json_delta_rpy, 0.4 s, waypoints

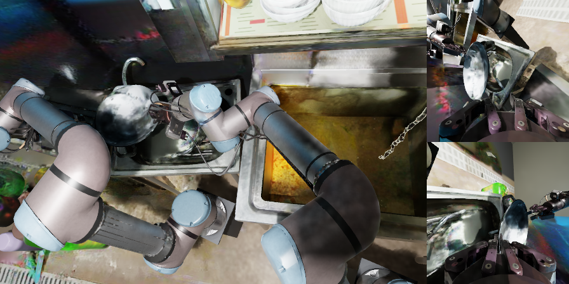R 219 534 162, -17 74 -65, -13 63 76, 6. L 105 806 171, 52 -43 -74, -60 44 -67, 45. Camera 0 1 1023, 23 33 -91, 41 -89 -22

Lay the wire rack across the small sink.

{"right": {"position": {"x": 16.0, "y": -95.6, "z": 22.2}, "rotation": {"roll": 0.9, "pitch": -0.7, "yaw": -1.3}, "grip": 0.00}, "left": {"position": {"x": 15.8, "y": 85.6, "z": -41.2}, "rotation": {"roll": 14.9, "pitch": 14.6, "yaw": 23.2}, "grip": 0.52}}
